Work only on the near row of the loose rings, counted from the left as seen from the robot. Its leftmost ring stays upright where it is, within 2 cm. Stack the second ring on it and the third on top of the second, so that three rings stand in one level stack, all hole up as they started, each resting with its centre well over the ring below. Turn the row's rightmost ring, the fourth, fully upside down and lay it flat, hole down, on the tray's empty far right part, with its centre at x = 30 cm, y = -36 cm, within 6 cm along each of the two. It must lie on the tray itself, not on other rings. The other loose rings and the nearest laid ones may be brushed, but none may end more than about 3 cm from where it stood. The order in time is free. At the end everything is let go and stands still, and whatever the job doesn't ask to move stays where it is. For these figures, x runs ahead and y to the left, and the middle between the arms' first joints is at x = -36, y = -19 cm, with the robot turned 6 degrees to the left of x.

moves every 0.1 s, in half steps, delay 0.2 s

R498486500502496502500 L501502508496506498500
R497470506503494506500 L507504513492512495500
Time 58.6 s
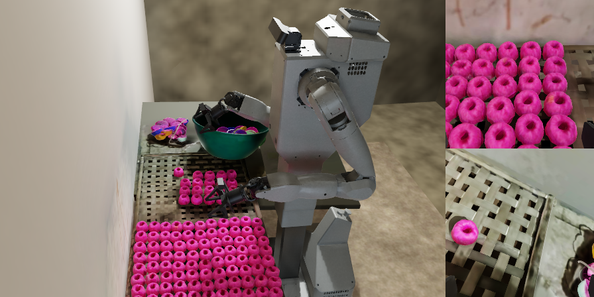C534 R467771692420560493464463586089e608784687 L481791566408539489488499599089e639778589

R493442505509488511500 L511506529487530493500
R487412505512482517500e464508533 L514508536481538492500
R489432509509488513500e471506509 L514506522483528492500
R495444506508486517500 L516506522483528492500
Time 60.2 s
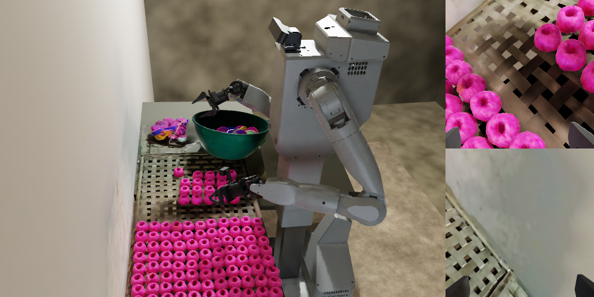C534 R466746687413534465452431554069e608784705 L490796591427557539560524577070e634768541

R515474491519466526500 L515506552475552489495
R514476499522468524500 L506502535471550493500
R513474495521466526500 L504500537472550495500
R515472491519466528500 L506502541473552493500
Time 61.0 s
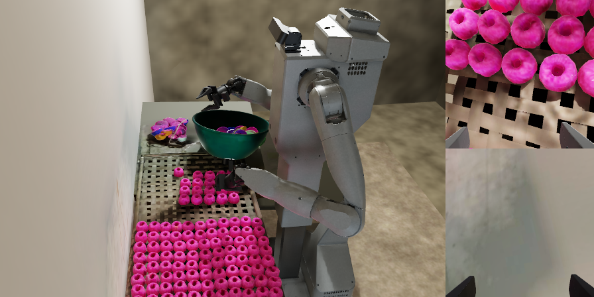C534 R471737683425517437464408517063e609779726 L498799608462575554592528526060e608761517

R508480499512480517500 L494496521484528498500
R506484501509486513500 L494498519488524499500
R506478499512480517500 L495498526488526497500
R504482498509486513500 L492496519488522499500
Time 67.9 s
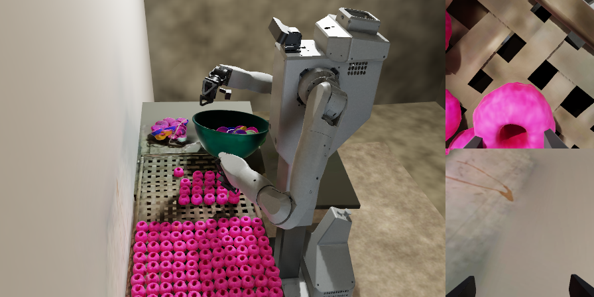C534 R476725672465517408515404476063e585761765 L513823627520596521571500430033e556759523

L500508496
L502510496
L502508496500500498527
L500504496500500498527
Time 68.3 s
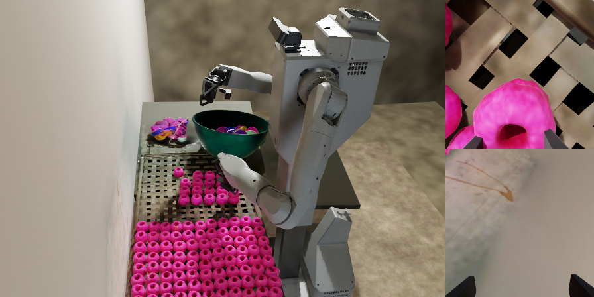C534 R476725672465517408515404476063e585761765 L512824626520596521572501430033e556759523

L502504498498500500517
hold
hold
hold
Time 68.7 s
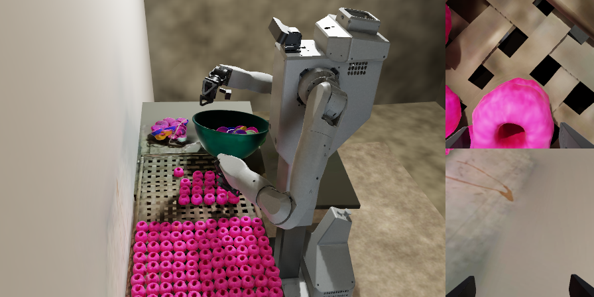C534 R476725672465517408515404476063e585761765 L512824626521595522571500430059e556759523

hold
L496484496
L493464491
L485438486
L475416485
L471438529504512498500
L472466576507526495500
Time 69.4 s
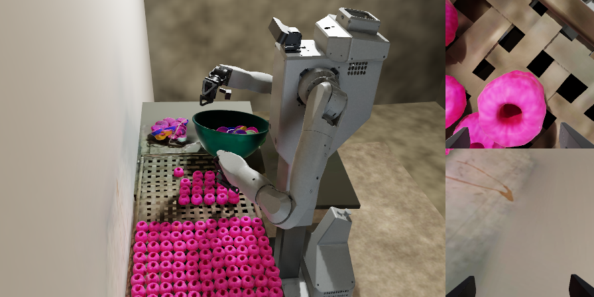C534 R476725672465517408515404476063e585761765 L510817625521595521571500430059e554757523

L474488612507532493500
L478490630509532493500e405510603
L487508607509524495500e423500581
L486520577504516498500
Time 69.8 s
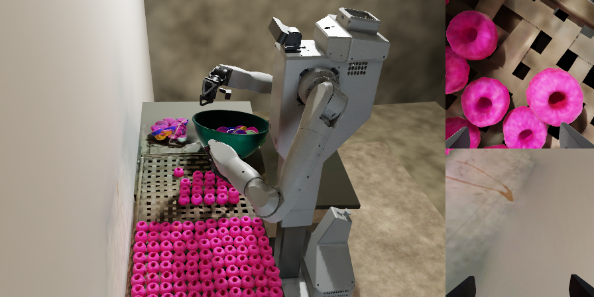C534 R476725672465517408515404476063e585761765 L505811637528594520560499420059e543757531

L490518539502508500500
L503522514
L508516503e492492497
L504508500e490490495
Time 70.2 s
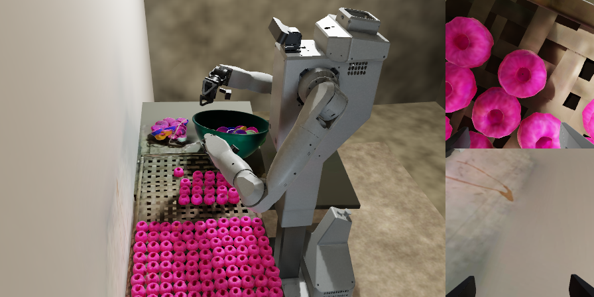C534 R476725672465517408515404476063e585761765 L503813650531593520552501414059e534758543

hold
L490494499
L496498500
hold
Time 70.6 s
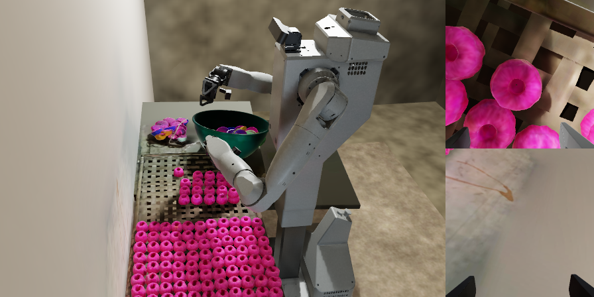C534 R476725672465517408515404476063e585761765 L505815651533592519550500413059e533758543

hold
hold
hold
hold
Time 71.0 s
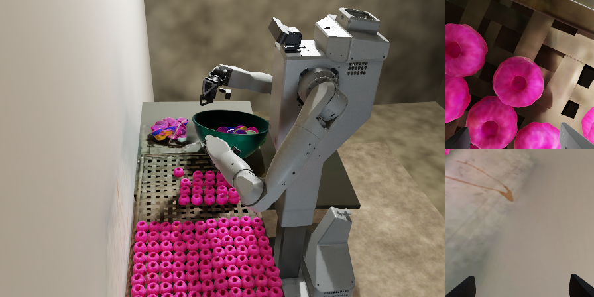C534 R476725672465517408515404476063e585761765 L505815651533592519550500414059e533758543

L506514503
L512528505
L521550512
L530566517
L532560517
L528542517e509512513
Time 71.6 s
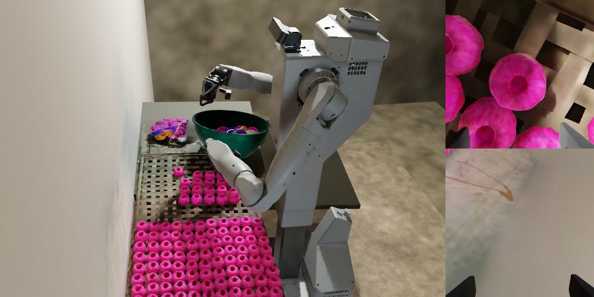C534 R476725672465517408515404476063e585761765 L505820650531593519551500414059e534758543

L515526514502500500495e503506508
L503514508502500500495
L497504506500500500492
L501502506500500500492
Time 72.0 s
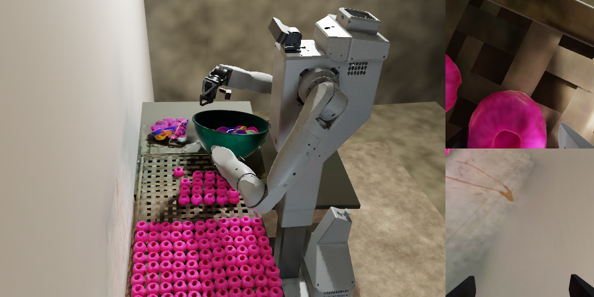C534 R476725672465517408515404476063e585761765 L512831652533592519551499414056e537762546

L501500506500500500492
L502498504500500500492
L500498504500502500492
L500498504502502500492
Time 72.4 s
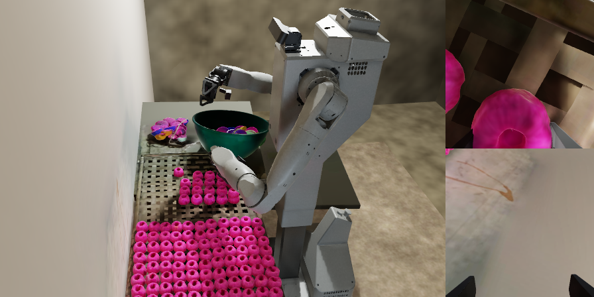C534 R476725672465517408515404476063e585761765 L511832653533592519551499414044e537762546

L500500504502500500492
L502500502500500500492
L500498502500500500495
L500498500500500500495
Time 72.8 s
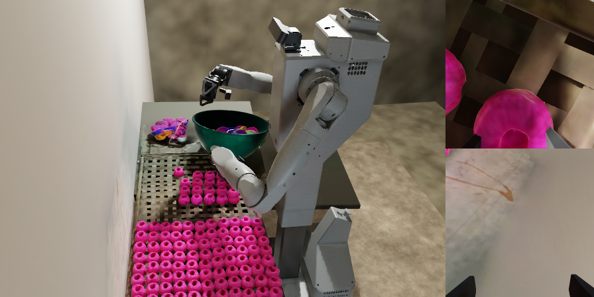C534 R476725672465517408515404476063e585761765 L511832653533593519551500414036e537762546

L500482500500500500506
L500466500
L498440496
L499420492
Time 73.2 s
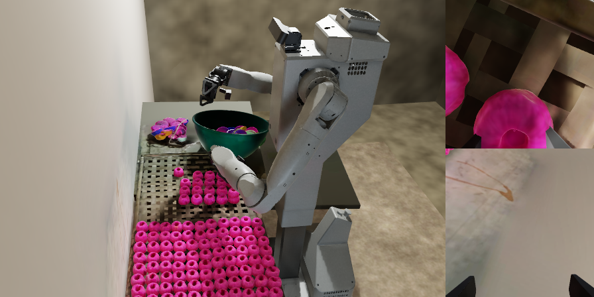C534 R476725672465517408515404476063e585761765 L511830654533593519551500414035e536762546

L496424465
L496436441
L503466416
L502488406e519458417
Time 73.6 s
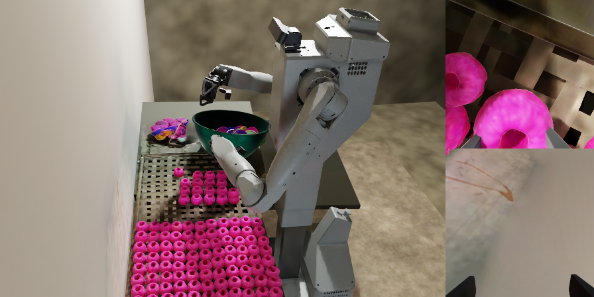C534 R476725672465517408515404476063e585761765 L511817654532592521550502414035e534759543

L504500402e525456416
L500500401
L498512425
L499526448
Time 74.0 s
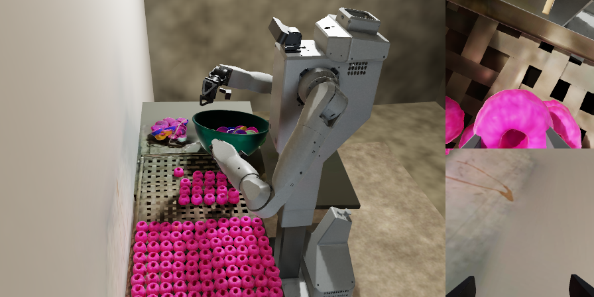C534 R476725672465517408515404476063e585761765 L513812635533592519550500414035e538751528

L503526474
L505520492
L504512496
L502506498
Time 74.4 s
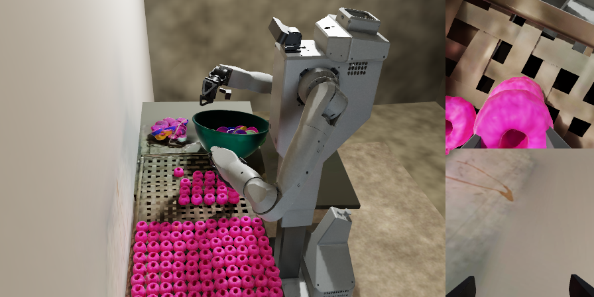C534 R476725672465517408515404476063e585761765 L512815626532593519551500414035e542748521

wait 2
L500504500
L500508502
L500510502
L502510502
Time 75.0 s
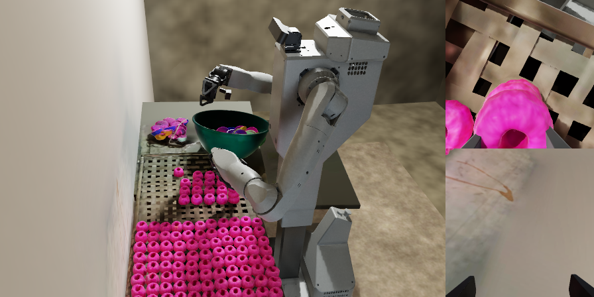C534 R476725672465517408515404476063e585761765 L512816626532593519551500414036e543749521

L502506502500500500525
L502502500500500500525
L502500500500500500515
hold
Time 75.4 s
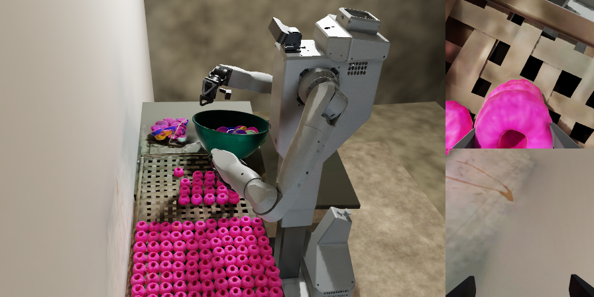C534 R476725672465517408515404476063e585761765 L512818626532593519551500414051e543749522

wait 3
L494482497
L487464493
L475436491
L461414492
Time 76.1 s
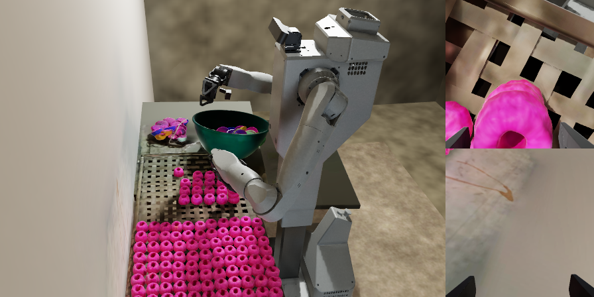C534 R476725672465517408515404476063e585761765 L512817627533592519551500414059e542749522

L458448538504500496500
L465490585507502491500
L476516620507504487500e431526601
L486518635509506487500e430526611
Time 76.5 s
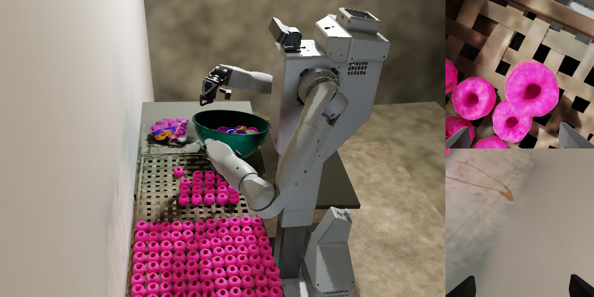C534 R476725672465517408515404476063e585761765 L504805629533592521552501415059e537746524

L476516630507506489500
L463512627509504491500
L481524607507504491500e464520599
L501536591505502492500e475518582
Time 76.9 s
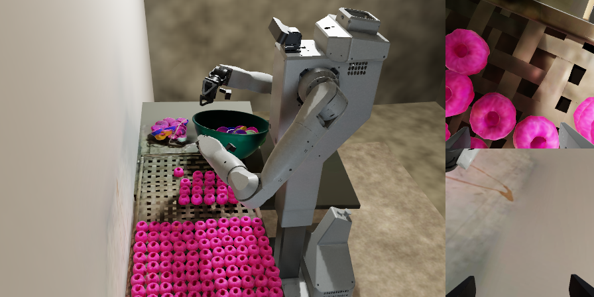C534 R476725672465517408515404476063e585761765 L503810649542588523549499413059e527751540

L511530551
L510518519
L504512498
L498504496
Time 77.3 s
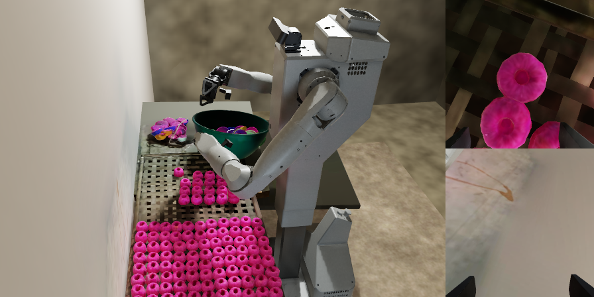C534 R476725672465517408515404476063e585761765 L501815667546585526548501412059e522754557

hold
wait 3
L508514503
L517526506
L535546514
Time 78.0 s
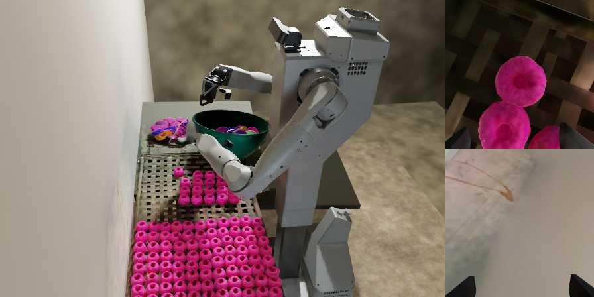C534 R476725672465517408515404476063e585761765 L502816667546585526548500412059e522755557

L548560521
L542554520
L536538522
L522522516502502498495
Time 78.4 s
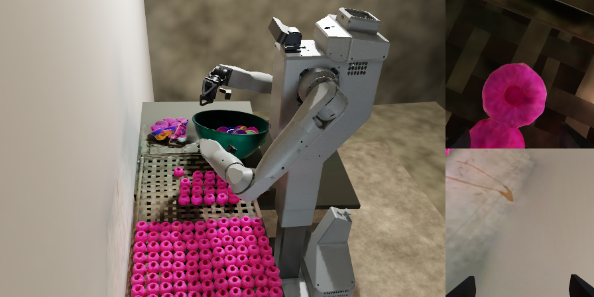C534 R476725672465517408515404476063e585761765 L507826668546585525549500413059e526758558

L511514511502502500495
L503506508500500500492
L503500506500500500492
L501496506500500500492
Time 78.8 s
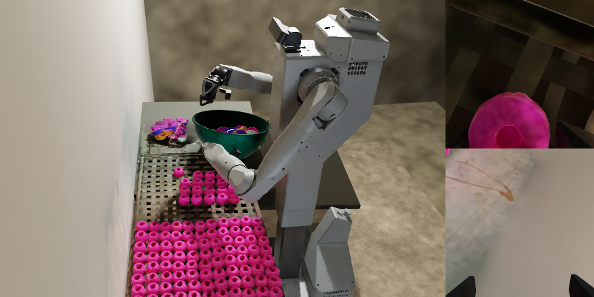C534 R476725672465517408515404476063e585761765 L511831670547585526548500412053e528761560

L500496504500500500492
L502498504500500500492
L502498504500500500492
L502498504500500500492
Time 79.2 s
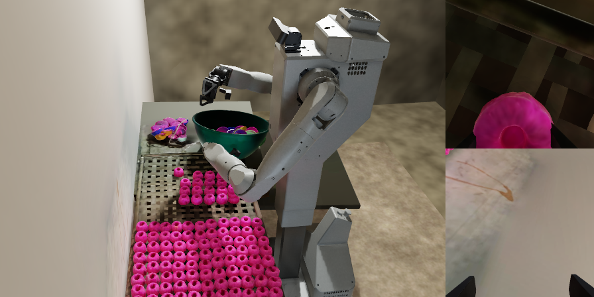C534 R476725672465517408515404476063e585761765 L511831670547585526548500412040e528761560

L500498502500500500492
L500500502500500500495
L500500500500500500495
L496482496500500500506
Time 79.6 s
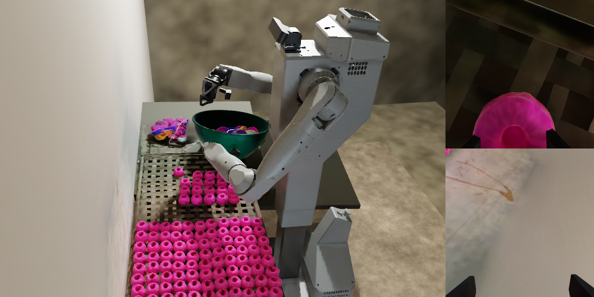C534 R476725672465517408515404476063e585761765 L511831671547585526548500412036e528761560

L493464489
L486436480
L475416471
L465412468509498495500
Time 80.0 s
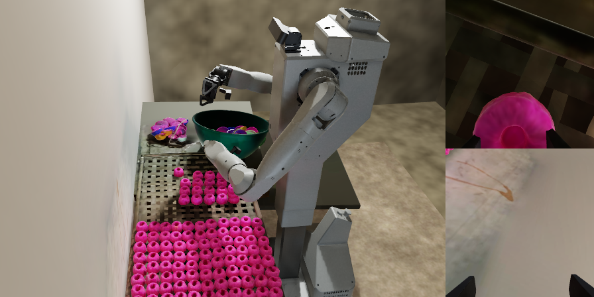C534 R476725672465517408515404476063e585761765 L512826671547584526548500412036e527760559

L465412472517496488500
L464416476528494479500
L464420478535492473500
L464420480537490472500
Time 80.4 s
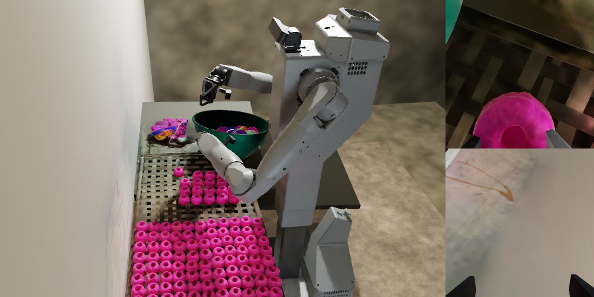C534 R476725672465517408515404476063e585761765 L505807668551578535550506414036e525756553

L468426479537492470500
L468426481537492470500
L465426484537492470500e506498484
L463422486537492472500e501496488
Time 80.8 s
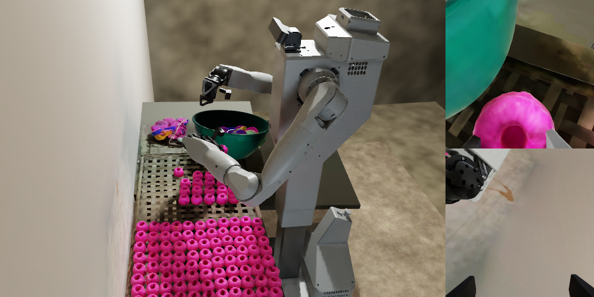C534 R476725672465517408515404476063e585761765 L498788666563553557557519420036e527755548

L462422482537492472500
L457416484539490472500
L461418486537490472500
L467424489537492470500e504506504
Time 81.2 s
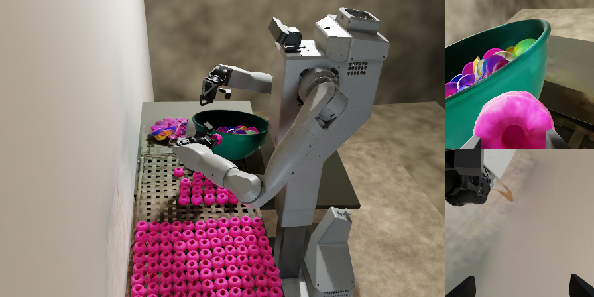C534 R476725672465517408515404476063e585761765 L491770664567520571566527430036e528756547

L469422491539492470500e501506508
L463418492539492472500
L461414490539492472500
L465416492539492472500
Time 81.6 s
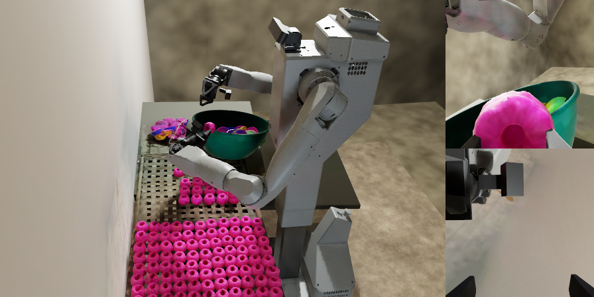C534 R476725672465517408515404476063e585761765 L483753661563485577577529443036e530758548

L469420493539494472500
L470428495535494473500
L472434495533494475500
L482456496522496484500
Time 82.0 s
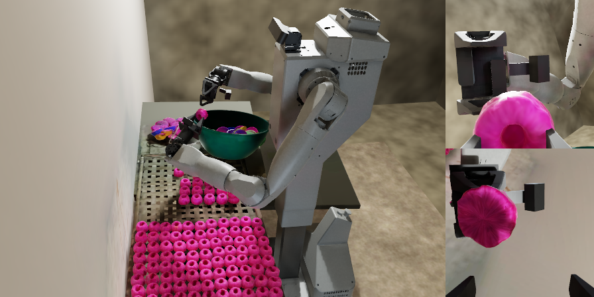C534 R476725672465517408515404476063e585761765 L476736659554456572584528455036e531761553

L490476499513498489500e499502508
L496490500507500495500e496498498
L496496498
L496498498
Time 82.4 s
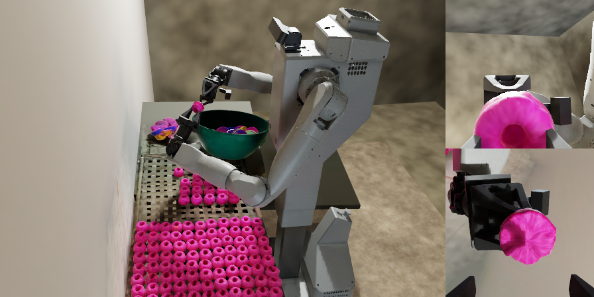C534 R476725672465517408515404476063e585761765 L472726658545438564589524461036e533764558

L496498498
hold
hold
hold
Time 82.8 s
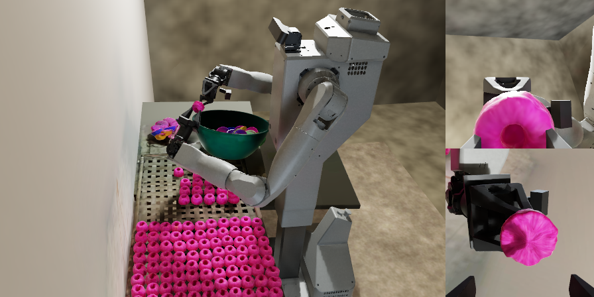C534 R476725672465517408515404476063e585761764 L472726658545437563589524461036e532764558

hold
R494500483
R489500469
R483496450e452484517
R476494441e440482518
R477498447
R476494459
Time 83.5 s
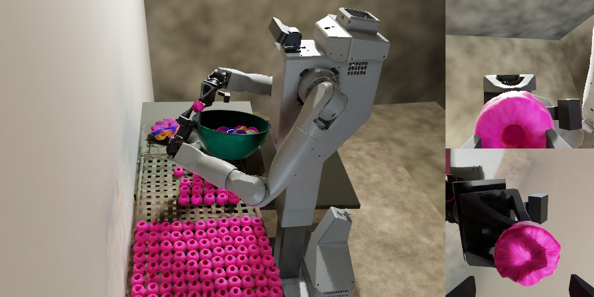C534 R474726664465516408513403478063e580762764 L472726658545437564589524461036e532764558

R481494474500500502495
R488496483500500502495e475490507
R491498493500500502492e484484514
R494500499502500500492
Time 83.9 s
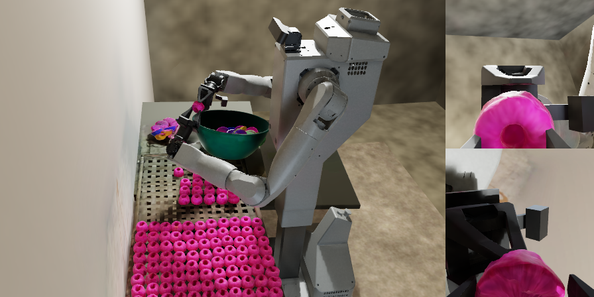C534 R471726656466516407515404477060e572761764 L472726658545437564589524461036e532764558

R496500504502502500492
R498496502500502500492
R498498502500500500492
R498500502500500500492
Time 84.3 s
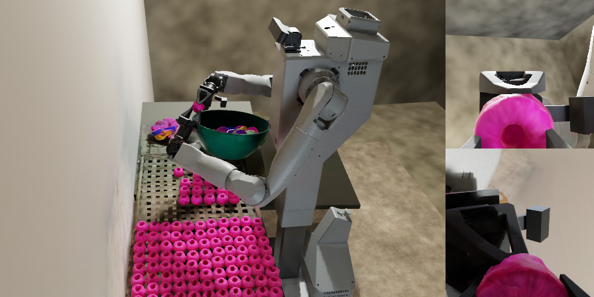C534 R471727655466516407515404477047e571760765 L472726658545437564589524461036e532764558

R500498500500500500492
R500498500500500500495
R500498500500500500495
R500498500500500500506
